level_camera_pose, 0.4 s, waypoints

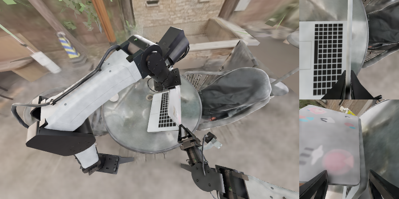R 141 428 110, -12 16 98, 61 79 -6, 59. L 83 298 273, 42 83 36, 90 -41 -10, 5. Camera 575, -6 82 56, 100 7 0
R535607278488516598561579494059 L521575318542583536590459490005

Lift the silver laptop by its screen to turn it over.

R536606274486518597562578494058 L521575318542583535590459490000
